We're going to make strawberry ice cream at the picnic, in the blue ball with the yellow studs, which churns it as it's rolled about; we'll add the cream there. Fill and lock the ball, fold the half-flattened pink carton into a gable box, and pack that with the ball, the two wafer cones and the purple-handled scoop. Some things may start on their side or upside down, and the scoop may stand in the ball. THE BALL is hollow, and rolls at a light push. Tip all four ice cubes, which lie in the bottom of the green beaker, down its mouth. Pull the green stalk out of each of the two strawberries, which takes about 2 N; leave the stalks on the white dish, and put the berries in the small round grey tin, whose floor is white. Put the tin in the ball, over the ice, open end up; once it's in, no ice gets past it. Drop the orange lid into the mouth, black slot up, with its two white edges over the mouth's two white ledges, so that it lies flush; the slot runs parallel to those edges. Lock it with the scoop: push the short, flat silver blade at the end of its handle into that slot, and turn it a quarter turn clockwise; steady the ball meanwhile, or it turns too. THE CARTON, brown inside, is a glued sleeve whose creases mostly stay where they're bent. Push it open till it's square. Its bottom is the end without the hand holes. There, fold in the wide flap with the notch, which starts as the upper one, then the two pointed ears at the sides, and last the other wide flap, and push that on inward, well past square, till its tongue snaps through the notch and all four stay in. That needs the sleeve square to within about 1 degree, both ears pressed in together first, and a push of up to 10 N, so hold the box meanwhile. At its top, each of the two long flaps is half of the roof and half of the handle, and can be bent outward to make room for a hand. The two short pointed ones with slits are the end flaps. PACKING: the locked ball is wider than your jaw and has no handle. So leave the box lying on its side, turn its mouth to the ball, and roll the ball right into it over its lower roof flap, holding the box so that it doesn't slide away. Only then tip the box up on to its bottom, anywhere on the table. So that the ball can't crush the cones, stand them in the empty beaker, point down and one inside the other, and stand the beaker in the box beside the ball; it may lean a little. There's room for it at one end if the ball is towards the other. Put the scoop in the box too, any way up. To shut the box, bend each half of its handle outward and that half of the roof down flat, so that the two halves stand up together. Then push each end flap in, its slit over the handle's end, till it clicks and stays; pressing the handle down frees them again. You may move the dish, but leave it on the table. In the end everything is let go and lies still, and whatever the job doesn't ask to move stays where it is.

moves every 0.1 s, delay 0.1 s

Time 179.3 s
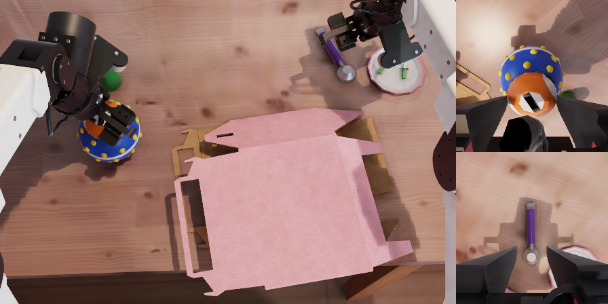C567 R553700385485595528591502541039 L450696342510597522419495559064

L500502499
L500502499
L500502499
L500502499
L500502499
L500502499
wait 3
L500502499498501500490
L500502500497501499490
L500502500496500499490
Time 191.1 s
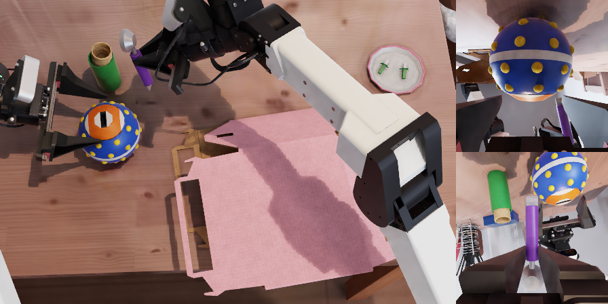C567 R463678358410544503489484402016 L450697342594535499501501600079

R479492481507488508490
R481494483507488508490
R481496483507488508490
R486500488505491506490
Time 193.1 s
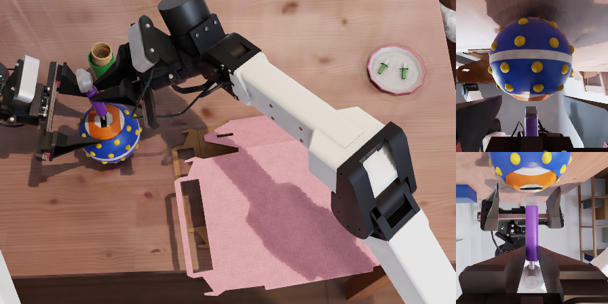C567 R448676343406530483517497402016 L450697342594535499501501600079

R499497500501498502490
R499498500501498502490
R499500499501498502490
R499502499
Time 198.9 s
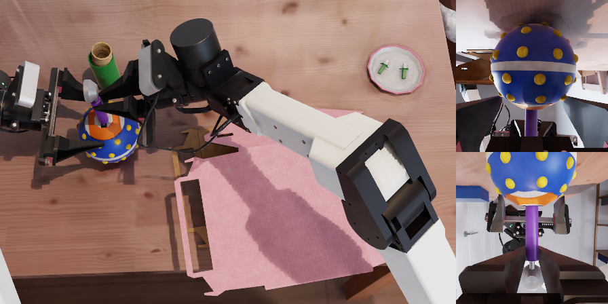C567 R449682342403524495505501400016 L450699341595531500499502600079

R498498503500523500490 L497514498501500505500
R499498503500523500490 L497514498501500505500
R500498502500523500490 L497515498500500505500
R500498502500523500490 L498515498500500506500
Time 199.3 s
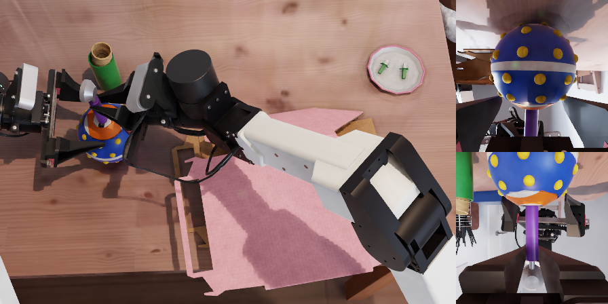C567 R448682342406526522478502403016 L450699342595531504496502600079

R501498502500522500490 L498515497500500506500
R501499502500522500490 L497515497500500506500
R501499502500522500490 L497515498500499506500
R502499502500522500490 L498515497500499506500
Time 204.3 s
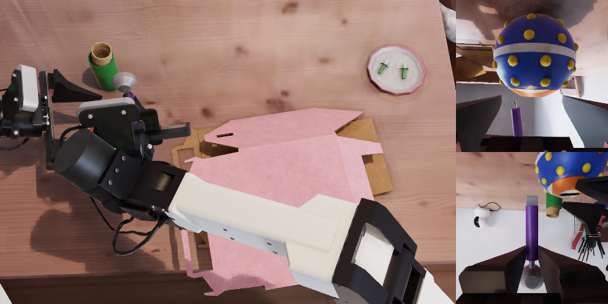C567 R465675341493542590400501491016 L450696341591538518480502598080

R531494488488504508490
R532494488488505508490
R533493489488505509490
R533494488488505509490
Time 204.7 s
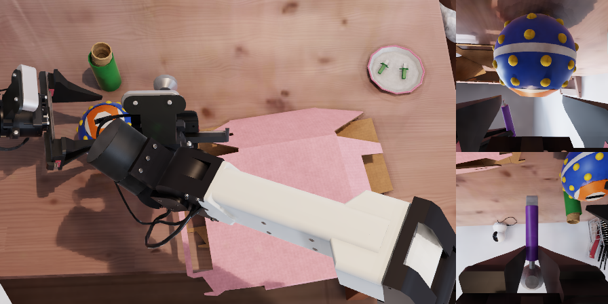C567 R477675338497553585400497498016 L450696341591538518480503598080

R533494488488505508490
R518494491492503507490
R518494491492503507490
R524495489490503507490
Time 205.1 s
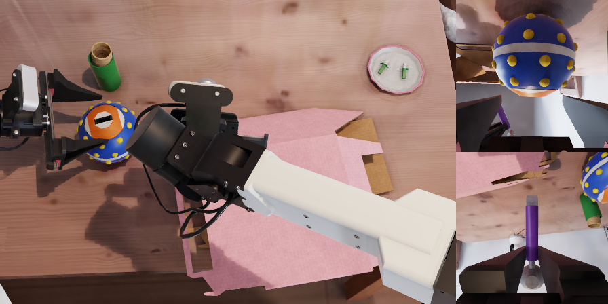C567 R491675335501565576401492508016 L450696341591538518480502598080

R532493488489504508490
R519493492493503507490
R518494492493503506490 L495494500
R523495489490503507490 L491489499
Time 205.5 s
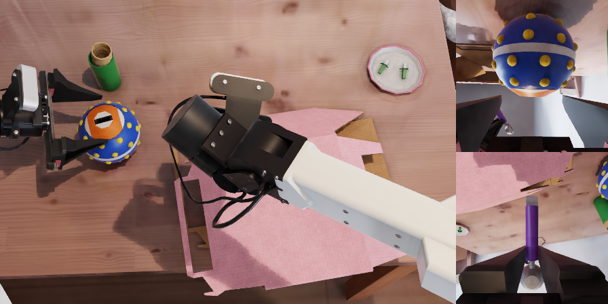C567 R503675332503573568402490515016 L450695341591538518480502598080

R532493488488505508490 L488486497
R520493492493503506490 L492492497
R518495491493502506490 L492491497
R523496489491503507490 L490489497
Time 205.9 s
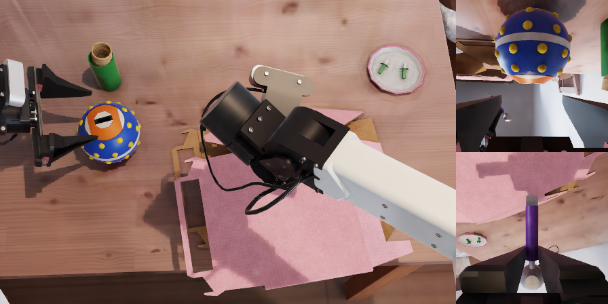C567 R514675329504581558403489522016 L447691341591538518480502598080

R532493488489505508490 L487487496
R519493492493503506490 L492492496
R517495490493502506490 L497498497
R523495489491503507490
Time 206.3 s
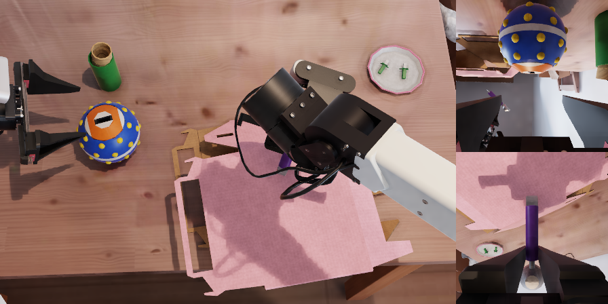C567 R524676327504588548405488530016 L444687340591538518480502598080

R533493488489505507490
R519493492493502506490
R517495491493501506490
R523495490492502507490
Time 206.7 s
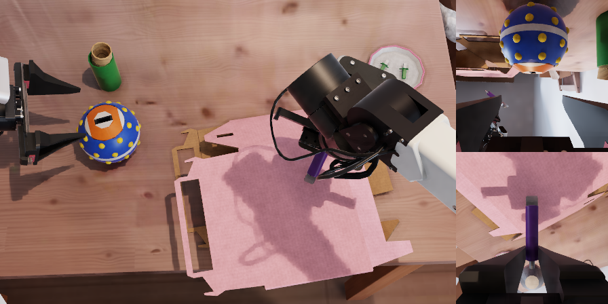C567 R536676324504593537408489538016 L444687340591538518480502598080

R533494488490504507490
R518494491494501505490
R516495491494501506490
R523495490492502507490
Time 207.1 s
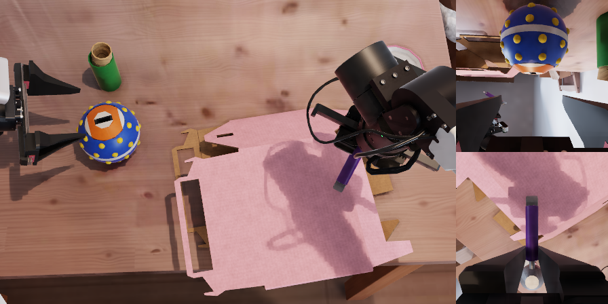C567 R547676321502597525411491545016 L444687340591538518480502598080

R533494489490504507490
R518494491494501505490
R516494492494501505490
R522495491493502507490
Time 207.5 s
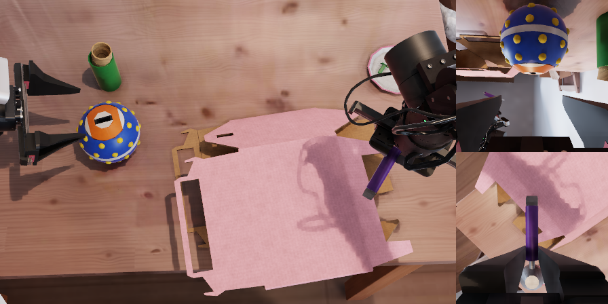C567 R558676318500599513414494551016 L444687340591538518480502598080

R531496490491504507490
R528504489491503506490
R525511490491502506490
R519512493494501506490
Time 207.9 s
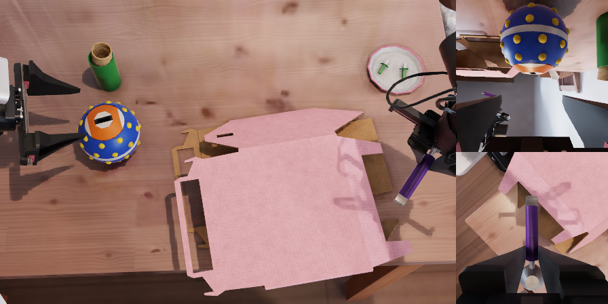C567 R570678315497600500419497558016 L443687340591538518480502598080

R513517496496501506490
R510524498497501505490
R509527500498501505490
R508528502499501504490
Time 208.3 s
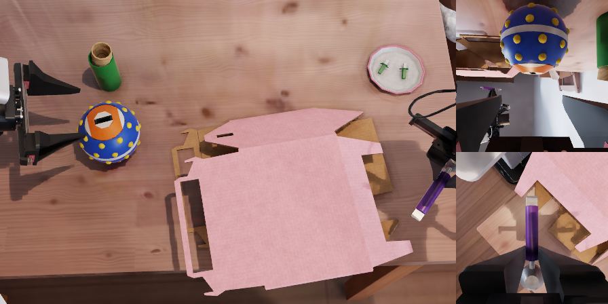C567 R578688312494599489421502562016 L443687340591538518480502598080

R507530503499501504490
R508532503499502504490
R504518504502501504490
R503518505502501504490
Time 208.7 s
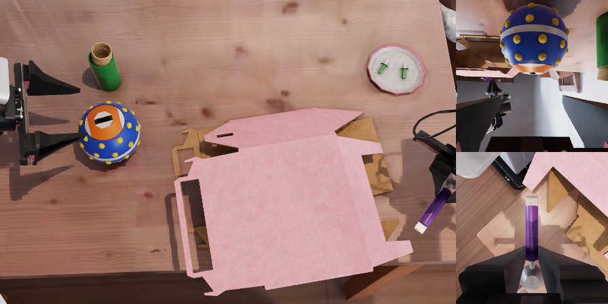C567 R582700310492598483423505564016 L443687340591538518480502598080

R504523504501501504490
R506527503499501504490
R504519505501501503490
R502515506502500503490
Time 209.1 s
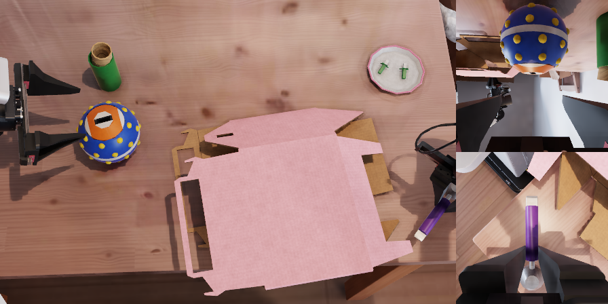C567 R585709309489597479424506565016 L443687340591538518480502598080

R500513506503500502490
R499512506503500502490
R499509506503500502490
R499506506503500502490
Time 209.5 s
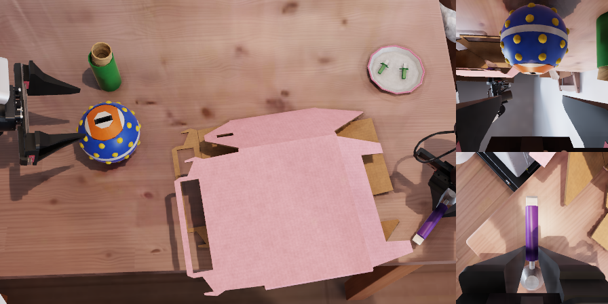C567 R587716309488597478425506566016 L443687340591538518480502598080

R498505506503500502490
R498502506503500502490
R497502506503500502490
R497503505503499502490
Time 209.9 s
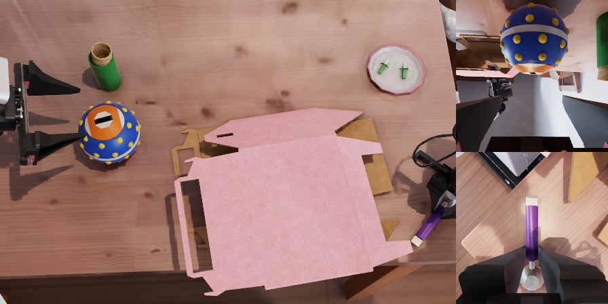C567 R587719309488597478425506566016 L443687340591538518480502598080

R497504505503499502490
R497502506503500502490
R497501506503500502520
R497501505502500501520
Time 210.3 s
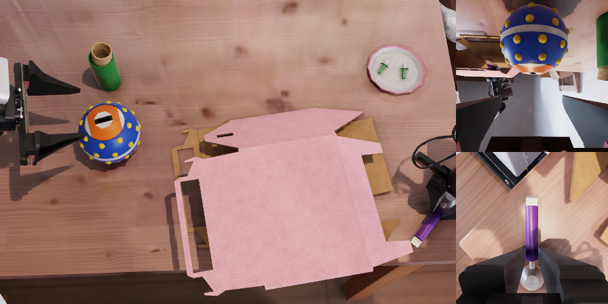C567 R587720309488597478425506566017 L443687340591538518480502598080

R497500505503500501516
R496498506503500502500
R496498507503499502500
R496498506503499502500
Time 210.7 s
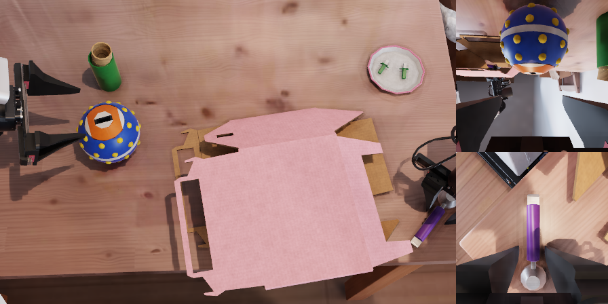C567 R588721309489597477425507566034 L443687340591538518480502598080

R496498506504500502500
R495498507504500502500
R495498507504500502500
R496498506503500502500
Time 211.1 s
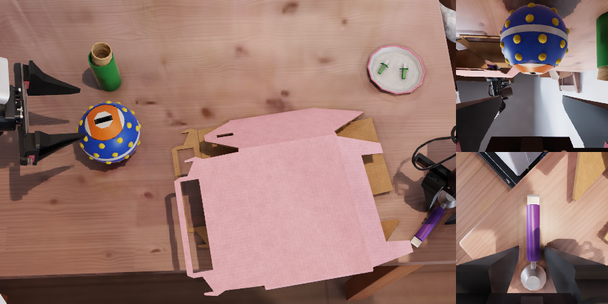C567 R588721309489597477425507566034 L443687340591538518480502598080

R495498507503500502500
R495498506503500503500
R495498507503500503500
R496498507503500502500
R496498506504500502500
R496498506504500502500
R496498507504500502500
R496498506503499502500
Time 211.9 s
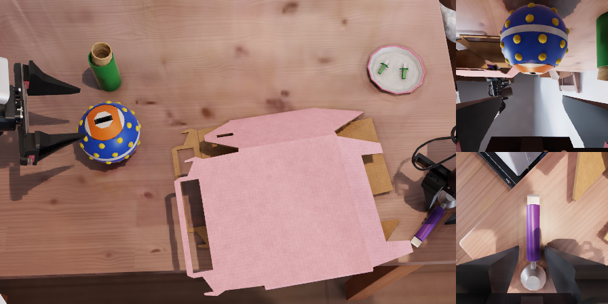C567 R588721309489597477425507566034 L443687340591538518480502598080

R496498506503500502500
R496498507503500502500
R495498507503500502500
R496498506503500502500
R495498506504500503500
R495498507504500503500
R496498507503500502500
R496498506503500502500
R496498506503500502500
R496498507504499502500
R496498507504499502500
R496498507503500502500
R495498507503500502500
R495498506504500502500
R495498507504500502500
R496498507504500502500
R495498506503500503500
R495498507503500503500
R495484506504499502500 L509500503492497502490
R494471505504499502500 L518500505485493503490
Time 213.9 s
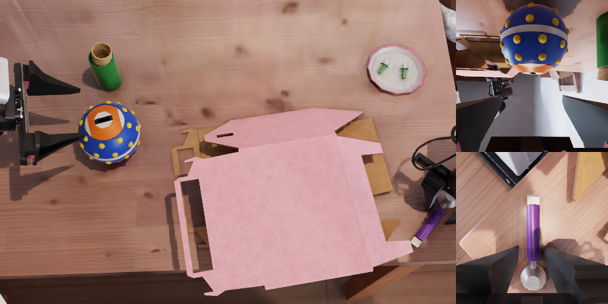C567 R588721309489597477425507566034 L444688340591538518479504598078

R485464499506495501500 L521499507483492504485
R476466492507492501500 L520499507484491504489
R475472490507492501500 L514500506487492503494
R474474490508492501508 L514499506488493503490
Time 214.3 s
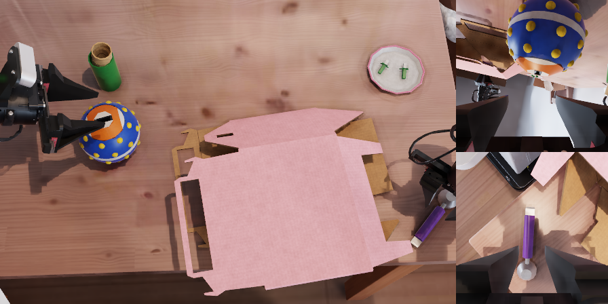C567 R583710307491598482420503560034 L451688342588545517471522593061

R472473489509491500508 L514499506488493503490
R472473489509491500505 L516499506488493503494
R471475488509491500506 L516498507487493503490
R470478486510490499505 L517499507486492504490
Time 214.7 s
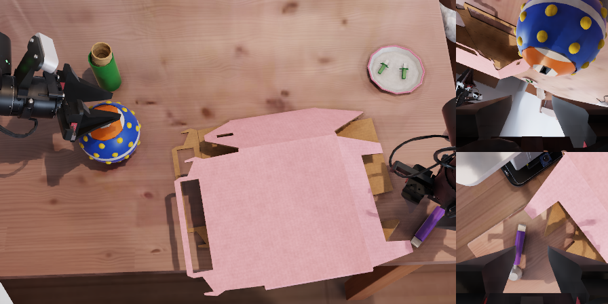C567 R574701302494599491413500550043 L457688343585551515463536586050

R473481488509491499500 L515498506488493503494
R472487487509491499505 L516499506488493503490
R468492486510489499505 L517498507487492503490
R472493489510491501500 L515499507489493503494
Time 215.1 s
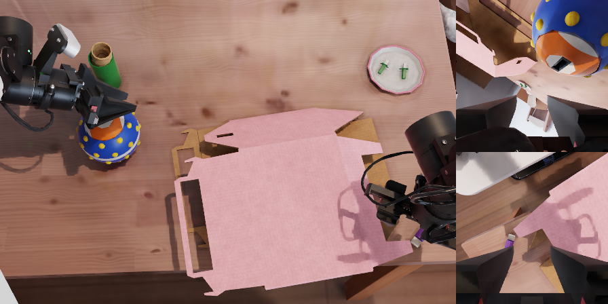C567 R566697297498600498408499539048 L462688345582556513456547576040

R471494490510492501500 L514500507488493503490
R467495488511491500500 L515500507488493503490
R467495488510492501500 L516500505488494503494
R468495488509493502505 L515501505488494503490
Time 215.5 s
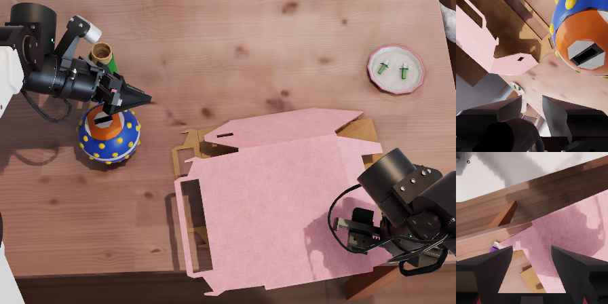C567 R555696290501600508403499524051 L468687347579561510448557564026

R465495486509493501505 L515501505487493503491
R464495485509492502500 L515500505487493503494
R464495485509492502500 L515500505487493504492
R463494485510492502500 L516501505487493504492
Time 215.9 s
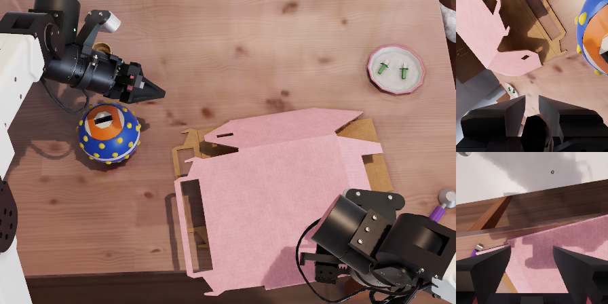C567 R544696283502599517401500512055 L474688349576564506442564550017

R463494485509492502500 L516502504488493503500
R464499485509492502500 L517506505486492503500
R463504484510490501500 L519510506485492504500
R472503488508492502500 L515510505488494503500
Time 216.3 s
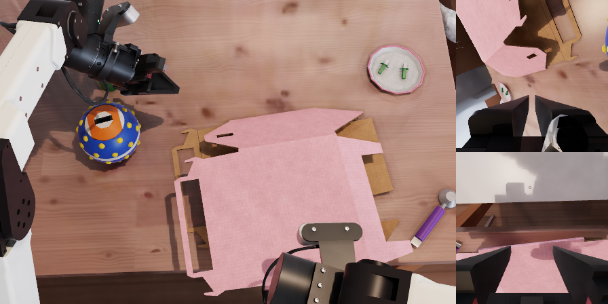C567 R531697276501596529400502497055 L481689351573568500435570531007

R482513495507493503500 L514513504489494503493
R490525499507492502500 L514517506488493504493
R491528499506491502500 L516520505488493504500
R490512500504494504500 L517525505486493504500
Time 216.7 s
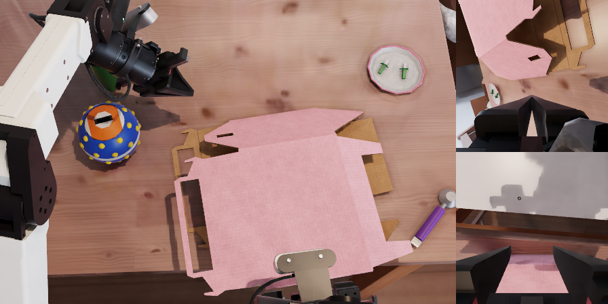C567 R527705273500593538401506488055 L487694352571570494431571514000

R490500500502497504500 L519528506485492504500
R492495500501499504500 L515522504489494503500
R494496499500499503500 L514521504489494503500
R494495499500499503500 L514520506489493503500
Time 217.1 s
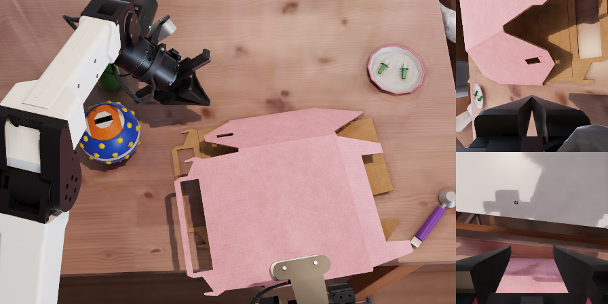C567 R526708274499592540401505485055 L493703354569571487428569496000

R494495499500499503500 L515523504488494503500
R494495499500499503500 L510514501493496502500
R494496499500499503500 L508510502495497502500
R495496499500499503500 L508509504495497501500
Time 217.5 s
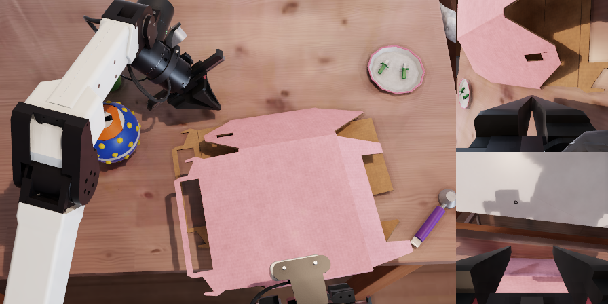C567 R526708274498592540401505485055 L497710355568571482426566483000

R496496499 L508512503495497501500
R496496499 L507511501495497501500
R496497499 L507507502496498501500
R496497499 L506506502497498501500
